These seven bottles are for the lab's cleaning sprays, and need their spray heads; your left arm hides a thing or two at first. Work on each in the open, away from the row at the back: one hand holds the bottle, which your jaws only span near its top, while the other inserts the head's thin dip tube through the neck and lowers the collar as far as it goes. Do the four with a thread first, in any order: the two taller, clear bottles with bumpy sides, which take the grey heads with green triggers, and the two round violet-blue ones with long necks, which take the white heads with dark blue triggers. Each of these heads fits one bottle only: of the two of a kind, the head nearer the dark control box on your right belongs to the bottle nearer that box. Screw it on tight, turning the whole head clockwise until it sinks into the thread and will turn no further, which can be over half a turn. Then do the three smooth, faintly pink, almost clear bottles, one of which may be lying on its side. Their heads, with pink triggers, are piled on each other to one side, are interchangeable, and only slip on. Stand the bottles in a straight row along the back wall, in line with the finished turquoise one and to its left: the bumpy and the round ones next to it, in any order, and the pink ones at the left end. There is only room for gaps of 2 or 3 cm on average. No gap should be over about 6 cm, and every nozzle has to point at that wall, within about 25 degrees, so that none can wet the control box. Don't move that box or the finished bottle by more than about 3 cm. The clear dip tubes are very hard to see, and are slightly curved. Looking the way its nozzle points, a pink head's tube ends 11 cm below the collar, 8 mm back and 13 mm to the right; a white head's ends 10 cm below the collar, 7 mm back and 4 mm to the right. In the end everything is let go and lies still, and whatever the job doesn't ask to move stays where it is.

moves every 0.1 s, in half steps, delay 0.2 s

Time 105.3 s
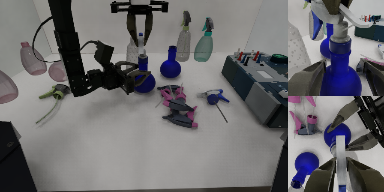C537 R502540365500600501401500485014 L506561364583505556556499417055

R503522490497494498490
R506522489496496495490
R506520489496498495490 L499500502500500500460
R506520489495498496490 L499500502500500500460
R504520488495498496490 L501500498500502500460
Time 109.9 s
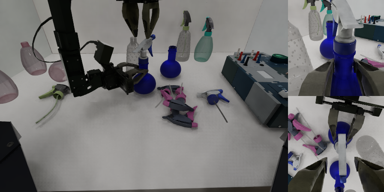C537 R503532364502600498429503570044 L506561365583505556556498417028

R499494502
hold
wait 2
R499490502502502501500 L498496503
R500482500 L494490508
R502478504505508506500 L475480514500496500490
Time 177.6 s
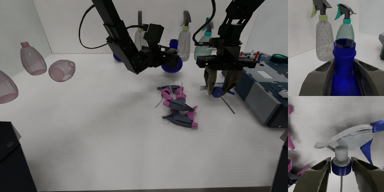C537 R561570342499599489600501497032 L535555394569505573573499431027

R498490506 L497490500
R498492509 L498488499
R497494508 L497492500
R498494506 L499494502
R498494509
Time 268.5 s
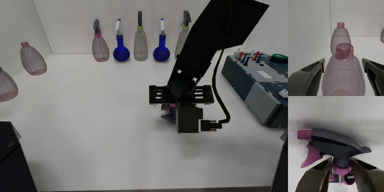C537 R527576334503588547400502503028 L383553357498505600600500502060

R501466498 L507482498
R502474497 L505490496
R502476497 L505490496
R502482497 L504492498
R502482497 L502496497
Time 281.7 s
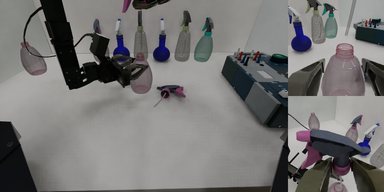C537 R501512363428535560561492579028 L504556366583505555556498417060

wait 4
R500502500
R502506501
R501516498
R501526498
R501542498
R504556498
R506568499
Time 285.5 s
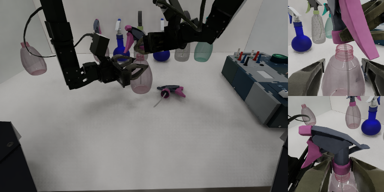C537 R500543368427534560567516572028 L504556366583505556556498417059

R501502496
hold
R502502497
R501502498
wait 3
R500498500502500504490
R500496500506500509490
R500496500510500513490
R502498501514502515490
R500498500514502518490
R501500498512500517490
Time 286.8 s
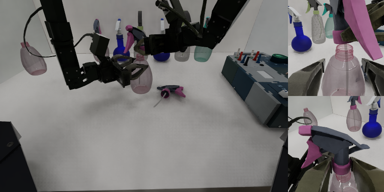C537 R500542367425526561566517573028 L504556366583505556556498417059

R501504498508500509490
R503504500
hold
hold
hold
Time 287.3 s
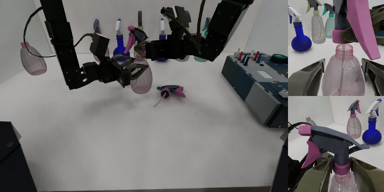C537 R500543368424517563565518574028 L504556366583505556556498417059

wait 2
R501506498
R501512498499500502490
R501514498
R501516498502500504490
R502510501
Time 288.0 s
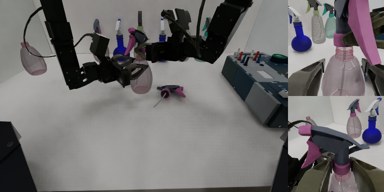C537 R501545367424517563565518574028 L504556366583505556556498417059

R500504503
R501502506
R500504503
hold
R499502504
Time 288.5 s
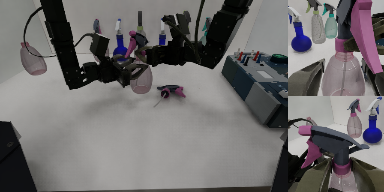C537 R501546367424515563565518574028 L504556366583505556556498417059

R500502503
R500502503
hold
R499502502
R494502495500498500490
R488502486500494500490
R486502485
R486502485
R488502486
R488504486
R488508486
R488512486501494498490
R488512486501494496490
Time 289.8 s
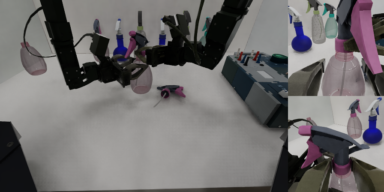C537 R501546367424514563565518574028 L503556366583504556556498417059

R490512487502494494490
R490512487508494489490
R492516487515494484490
R491516488520494480490
R494516491521494478490
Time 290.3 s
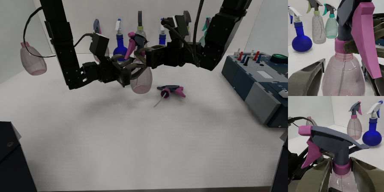C537 R500546367424513563564509576028 L503556366583504556556498417059

R496516492513496482490
R501516496506498489490
R501516496500498493490
R501516496
R499516494
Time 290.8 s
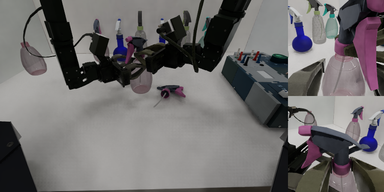C537 R500546367424513563563493577028 L503556367583504556556498417059

R498514493
R498514493
R498514493
R499516494496500495490
R498516493496498495490
R498516493495498496490
R499516492
R500518493496500495490
R499514494
R498514493
R498514493
R500516493
R499516494
R499516492
R499512494494500498490
R499508494493500500490
R499500494489500502490
R499492494485502504490
R501484496481502508490
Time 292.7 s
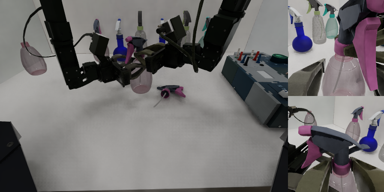C537 R500546367424514563563496577028 L503556367583504556556498417059

R502476497482504514490
R501470498484504518490
R501470498484504518490
R501476498488502516490
R503480500492502514490
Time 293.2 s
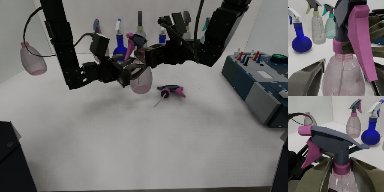C537 R500545367425518563565512575028 L504556366583504556556500417059

R501484496496500509490
R498482496500500507490
R498482496
R498484493
R498484496
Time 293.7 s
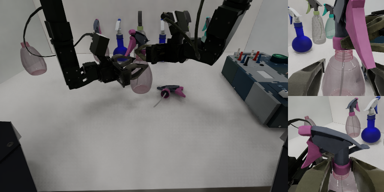C537 R501545368425517564566518573028 L503556366583504556556499417059

R498486496
R496488495
R498492496
R497496498
R497498498
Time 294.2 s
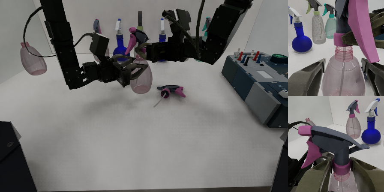C537 R501543368425516564566519573028 L503556366583504556556499417059

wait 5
R499504502
R500508500
R499516502
R500524500
R499524502
R498516503
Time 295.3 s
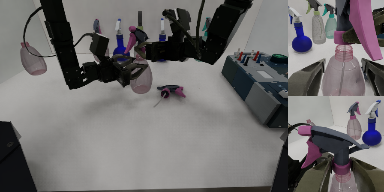C537 R501544367424515563565519573028 L503556366583504556556499417059

R499514504
R498510506
R499510504
R499510504
R498504506
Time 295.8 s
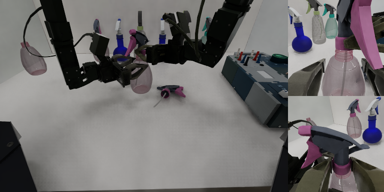C537 R501545367424516563565520573028 L503556366583504556556499417059

R499502504
hold
R498502499
R493500492500496500490
R488500486
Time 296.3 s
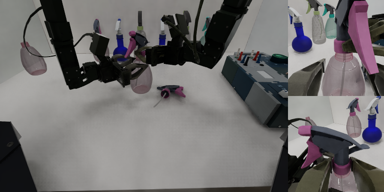C537 R500546367424516563565519573028 L503556366583504556556499417059

R486500485500494500490
R488500483
R488502483
R488504483500494500490
R488506486
R490512487502494497490
R489510484502494497490
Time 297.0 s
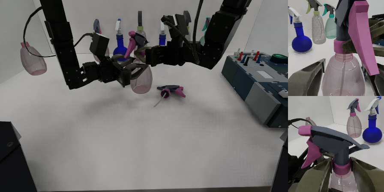C537 R500546367424515563565519574028 L503556366583504556556499417059

R491510486502494497490
R490508487510494490490
R491510488518494483490
R494510491520494480490
R496512492520494480490
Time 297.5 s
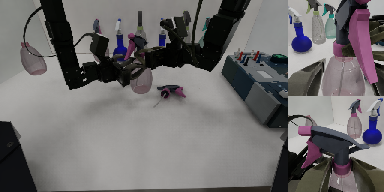C537 R500547367424515563565509576028 L504556366583504556556498417058

R499510494515496486490
R500508497510496490490
R501510498503498492490
R501512496
R501510496
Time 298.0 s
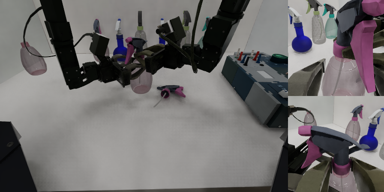C537 R500547367424513564564495577028 L503556366583504556556498417058

R498510496
R499510494
R499510494
R498510493
R498512493
R498512493
R499510494
R498510493
R499510494
R498510493
R499510494
R498510493
R498512493
R499512494
R498510493
R498508493497498498490
R499506494494498498490
R499496494490500503490
R499488494486502505490
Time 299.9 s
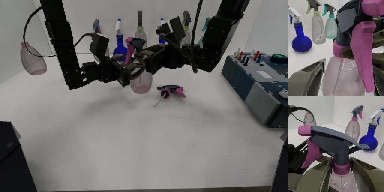C537 R500547367424514564564495577028 L503556366583504556556499417058

R501480496483502510490
R501470496482502514490
R504472498482504517490
R506478499482504517490
R505490496485502514490
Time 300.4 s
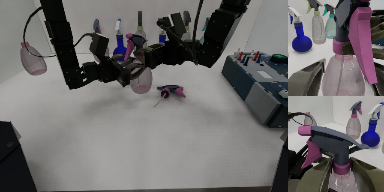C537 R499544368424515563565511575028 L503556366583504556556498417058

R507496498488502509490
R508494499494502505490
R507496498
R507496498
R507496498
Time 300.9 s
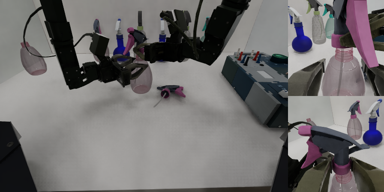C537 R500544368424515563565518574028 L503556366583504556556498417058

R507498498
R506496499
R506496499
R504496501
hold
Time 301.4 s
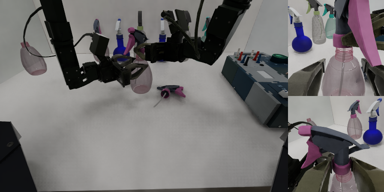C537 R500543367424515563565519574028 L503556366583504556556498417058

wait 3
R499504502
R498510499
R499514502
R500524503
R499520502
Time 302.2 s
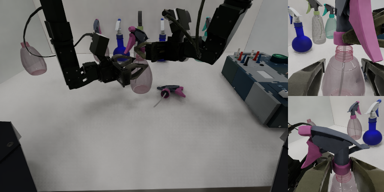C537 R500544367424515563565519574028 L503556366583504556556498417058

R499514502
R498510503
R498510503
R498508503
R498508503
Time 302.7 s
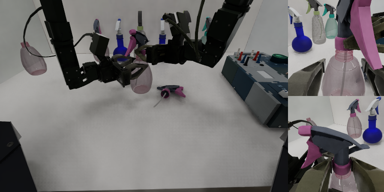C537 R501545367424515563565520573028 L503556366583504556556498417058

R498504503
R498504503
R497502500
hold
R492500494499498502490
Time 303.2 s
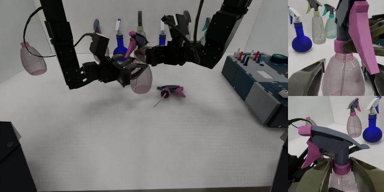C537 R500546367424516563565519574028 L503556366583504556556498417058

R488500486499496502490
R486500485
R486500485
R488502486
R488504486498494499490
R488508486500494497490
R490512487502494497490
